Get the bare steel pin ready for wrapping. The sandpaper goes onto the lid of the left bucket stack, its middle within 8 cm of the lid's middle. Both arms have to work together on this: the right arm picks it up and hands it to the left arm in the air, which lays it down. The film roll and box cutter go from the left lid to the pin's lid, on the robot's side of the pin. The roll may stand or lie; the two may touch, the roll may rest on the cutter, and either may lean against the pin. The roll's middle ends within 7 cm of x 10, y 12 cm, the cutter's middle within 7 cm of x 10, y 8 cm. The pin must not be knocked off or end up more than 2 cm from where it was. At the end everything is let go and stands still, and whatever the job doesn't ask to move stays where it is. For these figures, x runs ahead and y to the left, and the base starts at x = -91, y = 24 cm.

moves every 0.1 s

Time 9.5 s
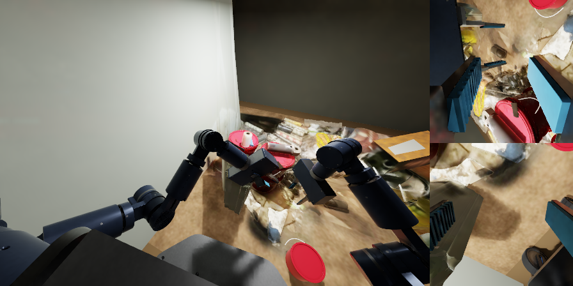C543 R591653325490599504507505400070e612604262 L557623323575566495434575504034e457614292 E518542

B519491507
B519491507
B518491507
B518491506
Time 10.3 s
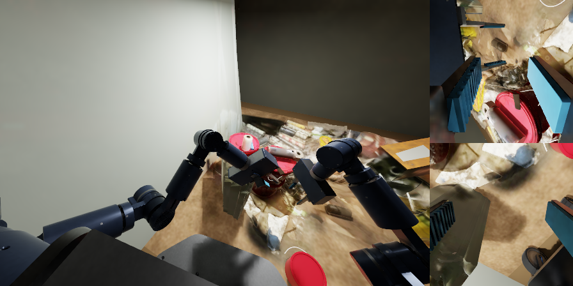C543 R591653325490599504507505400070e612604262 L557623323575566495434575504034e457614292 E518542

B519491507
B518492507
B518492507
B518492507
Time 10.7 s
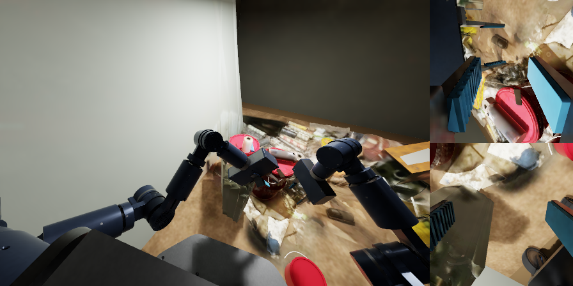C543 R591653325490599504507505400070e612604262 L557623323575566495434575504034e457614292 E518542

B518491506
B519491506
B519491507
B519491507
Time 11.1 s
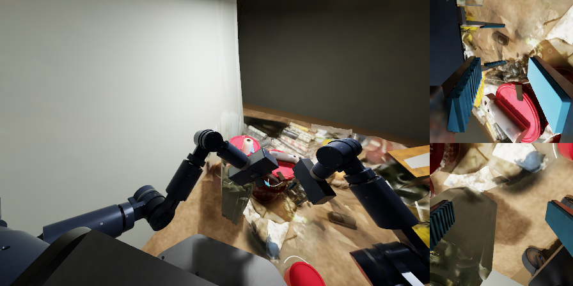C543 R591653325490599504507505400070e612604261 L557623323575566495434575504034e457614292 E518542

B519491507
B518491507
B518491507
B518491507
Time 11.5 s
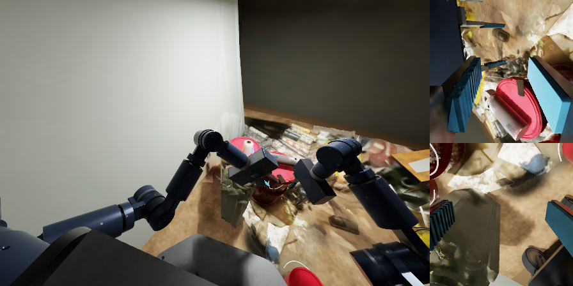C543 R591653325490599504507505400070e612604262 L557623323575566495434575504034e457614293 E518542

B518491507
B519491507
B519491506
B519491507
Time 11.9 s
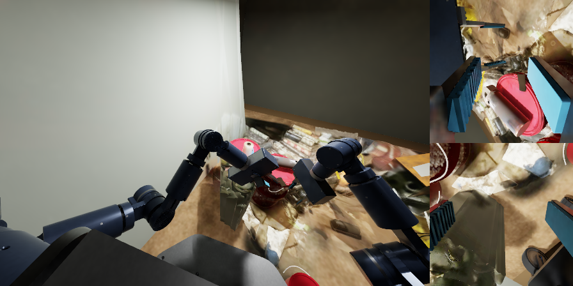C543 R591653325490599504507505400070e612604262 L557623323575566495434575504034e457614292 E518542

B518491507
B518491507
B518491507
B518491507
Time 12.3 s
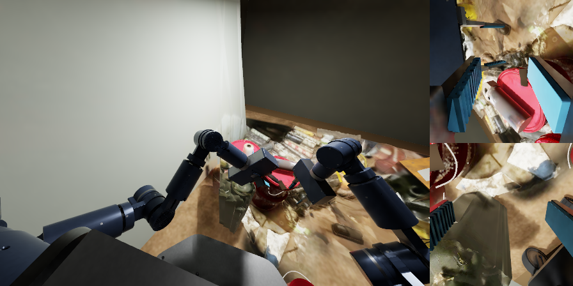C543 R591653325490599504507505400070e612604262 L557623323575566495434575504034e457614292 E518542

B519491507
B519491507
B519491506
B518491506
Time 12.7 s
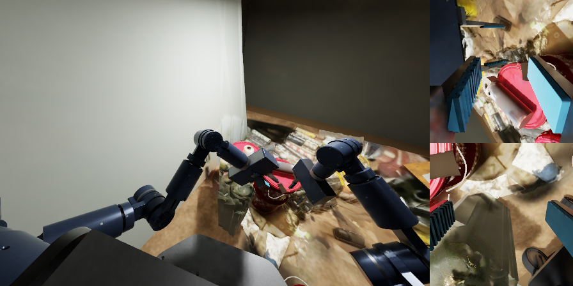C543 R591653325490599504507505400070e612604262 L557623323575566495434575504034e457614292 E518542

B518491507
B518492507
B518492507
B518492507
